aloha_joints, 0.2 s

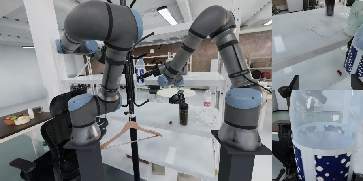R joints -43 -112 -120 30 125 -13, 427 112 473, 11 95 -30, 99 -11 0, 70. L joints -47 -56 -128 -87 30 90, 434 276 566, 59 -63 -50, -73 -68 0, 87. Camera -565 -1 588, 97 14 -21, 13 -99 -7
[-0.817, -0.977, -2.228, -1.520, 0.529, 1.577, 0.99, -0.759, -1.955, -2.089, 0.527, 2.184, -0.222, 0.80]

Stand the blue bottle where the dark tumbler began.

[-0.815, -0.970, -2.232, -1.509, 0.540, 1.563, 1.00, -0.767, -1.908, -2.141, 0.543, 2.152, -0.214, 0.35]
